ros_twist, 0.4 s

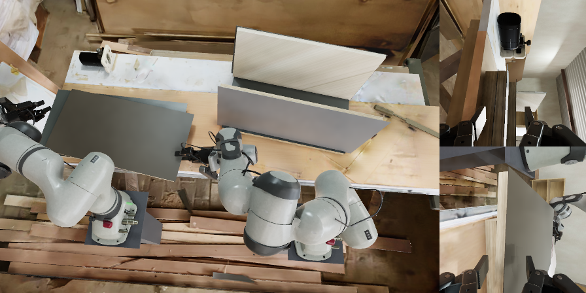R 235 166 52, 4 93 -37, 0 37 93, 52. L 444 835 41, 54 -84 2, 0 2 100, 53. Camera -193 -21 1274, 37 1 -93, 7 -100 2

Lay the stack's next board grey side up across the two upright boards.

right_twist: {linear: {x: 0.004, y: 0.028, z: -0.007}, angular: {x: 0.00, y: 0.00, z: 0.00}}
right_gripper: {position: 0.053}
left_twist: {linear: {x: 0.000, y: 0.000, z: 0.000}, angular: {x: 0.00, y: 0.00, z: 0.00}}
left_gripper: {position: 0.053}
